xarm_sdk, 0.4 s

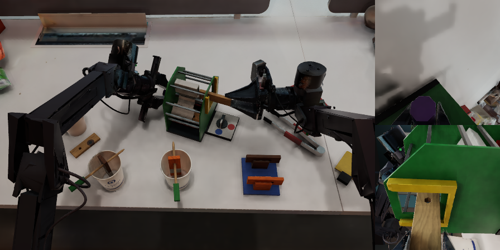R 497 -56 113, 0 100 -3, 3 -3 -100, 25. L 574 102 43, 39 -58 -72, 74 -26 62, 18. Camera 8 8 711, 57 5 -82, 4 -100 -4
right.set_servo_cartesian([497.3, -56.5, 113.2, -91.7, -1.8, 0.1])
right.set_gripper_position(247)
left.set_servo_cartesian([574.5, 102.1, 42.6, 139.3, 18.9, 54.8])
left.set_gripper_position(174)

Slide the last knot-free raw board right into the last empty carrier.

right.set_servo_cartesian([495.5, -56.1, 118.4, -91.6, -2.2, 0.6])
right.set_gripper_position(0)
left.set_servo_cartesian([572.6, 102.9, 40.6, 139.9, 19.3, 55.2])
left.set_gripper_position(50)
